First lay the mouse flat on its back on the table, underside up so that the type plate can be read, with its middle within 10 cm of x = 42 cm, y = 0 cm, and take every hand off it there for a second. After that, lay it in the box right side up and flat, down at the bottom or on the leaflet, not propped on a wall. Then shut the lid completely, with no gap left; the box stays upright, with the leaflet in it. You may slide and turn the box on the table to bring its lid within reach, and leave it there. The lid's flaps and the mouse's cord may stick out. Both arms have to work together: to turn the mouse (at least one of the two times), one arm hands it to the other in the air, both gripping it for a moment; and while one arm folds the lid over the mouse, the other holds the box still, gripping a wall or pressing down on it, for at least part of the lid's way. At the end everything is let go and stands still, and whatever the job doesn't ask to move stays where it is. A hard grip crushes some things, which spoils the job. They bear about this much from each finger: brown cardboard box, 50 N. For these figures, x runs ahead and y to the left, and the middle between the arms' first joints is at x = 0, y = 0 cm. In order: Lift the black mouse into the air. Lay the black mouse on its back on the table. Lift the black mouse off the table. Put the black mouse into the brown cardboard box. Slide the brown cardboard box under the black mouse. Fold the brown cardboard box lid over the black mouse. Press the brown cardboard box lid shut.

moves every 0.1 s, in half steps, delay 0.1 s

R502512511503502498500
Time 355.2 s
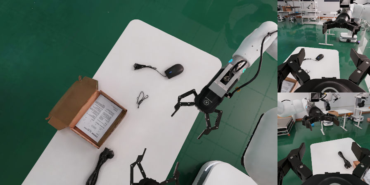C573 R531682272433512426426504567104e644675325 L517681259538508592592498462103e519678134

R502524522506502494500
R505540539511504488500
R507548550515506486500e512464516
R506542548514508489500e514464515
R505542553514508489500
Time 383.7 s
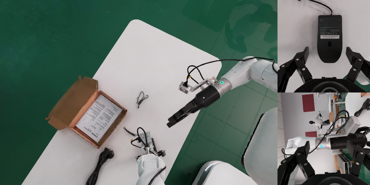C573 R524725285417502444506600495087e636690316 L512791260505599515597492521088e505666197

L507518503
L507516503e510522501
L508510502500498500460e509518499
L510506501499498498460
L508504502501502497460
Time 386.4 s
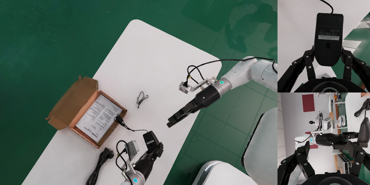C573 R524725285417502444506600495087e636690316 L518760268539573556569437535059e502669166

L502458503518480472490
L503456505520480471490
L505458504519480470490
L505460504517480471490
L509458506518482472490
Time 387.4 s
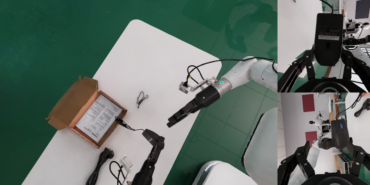C573 R524725285417502444506600495087e636690316 L521735273540525588518404520059e514685153

L509460506520482471490
L512462509517484475490
L512466509514486477490
L508476505511490484490
L507484503507494489490
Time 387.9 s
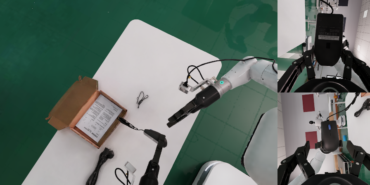C573 R524725285417502444506600495087e636690316 L522726275530506595497400507059e522692149

L504490502504498495490
L501492502
L499494503
L499494503
L498494501
L498494501
L498496501
hold
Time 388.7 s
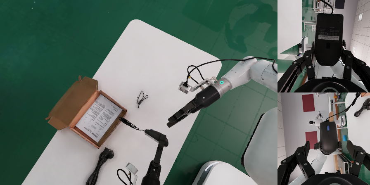C573 R524725285417502444506600495087e635690315 L523726275529503596494400505059e524693149

hold
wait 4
R481504488502500503500
R460506478504500507500
R452504468501500506500
R457502468
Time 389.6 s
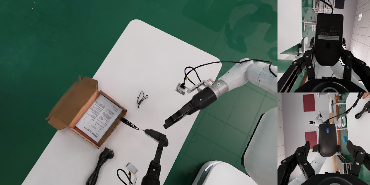C573 R518726282417501445503600497087e632692314 L523725275529503596494400505059e524693149

R467502473502498503500
R473502479
R476502484
R484500486
R488500489
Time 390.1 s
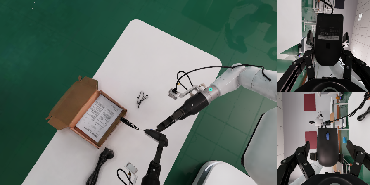C573 R512727278417500444501600499087e629694312 L523725275529503596494400505059e524693149

R489500490
R488502489
R487500487
R488500489
R493500493498500501460
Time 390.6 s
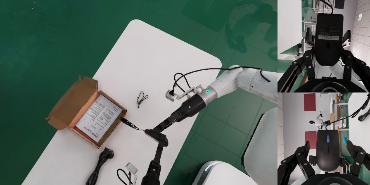C573 R509727276417500444501600499087e628694312 L523725275529503596494400505059e524693149

R497502495498500501460
R498500497500500500460
R499498498500500500460
R502500499500500500460
R501502497500500500460
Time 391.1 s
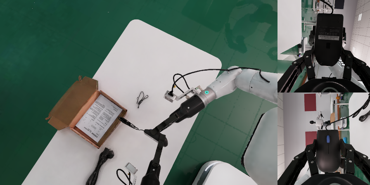C573 R508727275417500444501600498057e627694312 L522725275529503596494400505059e524693149

R501500497500500500460
hold
hold
hold
hold
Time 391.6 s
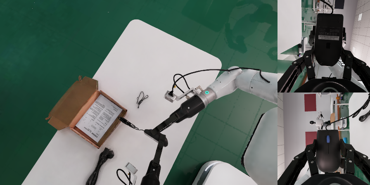C573 R508727275417500444501600498057e628694311 L522725275529503596494400505059e524693149

L503500501500500500530
L501500502500500500530
L500500500500500500526
L497504499499500498509
hold
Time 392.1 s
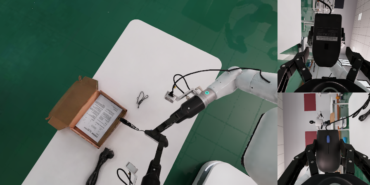C573 R509727275417500444501600499057e628694311 L523725275530503595494400505088e524693149

hold
hold
hold
R504500502 L495500489
R508500505 L492500476
R514502510503498501490 L480502461498498504500
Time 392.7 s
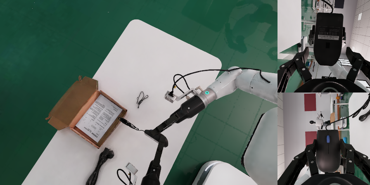C573 R509727275417500444501600498057e627694312 L523725274530503595493400505088e523692148

R518506517504498500490 L468506449494498506500
R514510519513494499490 L453518451489498512500
R514514519521490499490 L444528459484496517500
R506518525528488499490 L435534479479496523495
R499520522534486498490 L435542491474496526495
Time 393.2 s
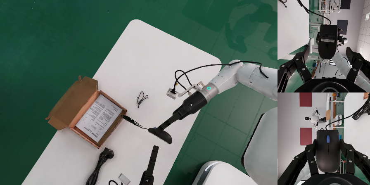C573 R513731278421509439502599511057e624690316 L513731265527517595504401516087e520687143

R497520521537484498490 L431538498473496529490
R495520526537482498490e463454532 L430538497473496529493
R493522526537484498490 L429536499476496529489
R489516521536484501490 L427536500476496529492
R495520522537482498490 L430538501475496527489
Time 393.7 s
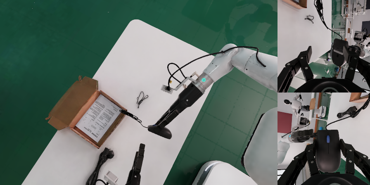C573 R513738281431530434500591541057e617680323 L497742265518544588525411539072e514677140

R497524525538484497490 L428534502474496530492
R491516524538484500490 L429532504474496530489
R496522528537484498490e484458519 L428530505477498531492
R496526528536484497490 L428528505477498531489
R491518524535484499490 L433528509476498529492
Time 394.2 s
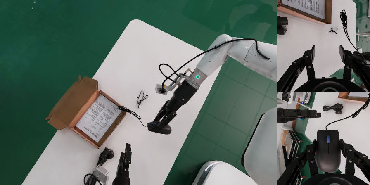C573 R513747286443554438495573568057e614670327 L480754264501567575541432561056e507668145

R491520524537482498490 L436526514476500529489
R494522525537482498490 L434526515476500529493
R491520524538484500490 L437526516476502529493
R492518521536484501490 L438528517477502528500
R494520525537482498490 L441530518477500528500
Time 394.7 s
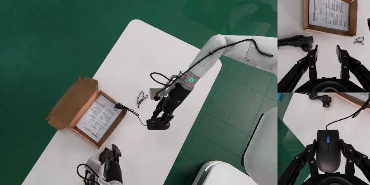C573 R513754290454573450484549586057e610662330 L463764265481580557552459575043e501663158

R493522526537482498490 L445536513475500527500
R487516517533482501490 L450534514474502526500
R490512514529486501490 L457528515478502521500
R492510514523488500490 L469522515484502517500
R493510511522488501490 L475518509487500513500
